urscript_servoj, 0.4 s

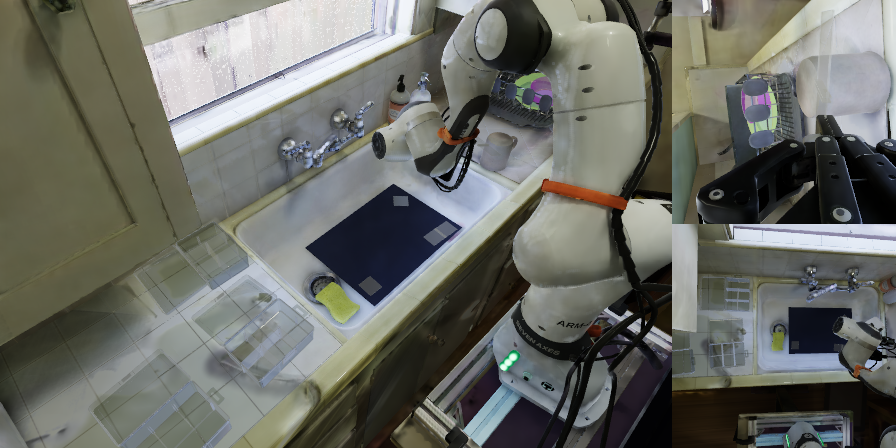R joints -28 35 9 -118 -92 104 62, 452 -407 138, -21 -93 -29, 6 29 -96, 1. Camera -49 565 868, 51 -46 -73, -67 -74 0
servoj([-0.4961, 0.6081, 0.1579, -2.0669, -1.6104, 1.8228, 1.0861])
rq_move(252)

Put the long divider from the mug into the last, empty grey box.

servoj([-0.4750, 0.5028, 0.2251, -2.1819, -1.4863, 1.8244, 1.0942])
rq_move(255)
